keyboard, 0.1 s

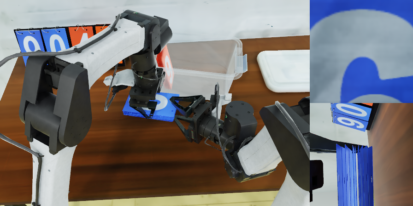R 41 577 441, -75 13 65, 12 99 -7, 73. L -27 580 463, 9 99 -6, 23 3 97, 76. Camera 700, -2 78 63, 100 3 0

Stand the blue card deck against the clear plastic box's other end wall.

R> x1 L> x12
